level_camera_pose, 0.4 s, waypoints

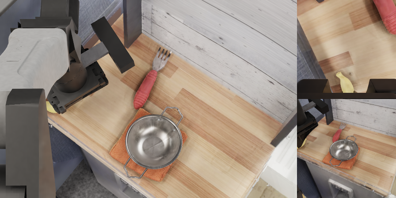R -161 742 301, 5 99 15, 54 10 -84, 17. Camera 763, 0 92 39, 100 0 0
R460685325505599515554510416017

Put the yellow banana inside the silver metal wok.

R466668324503598519559514420000
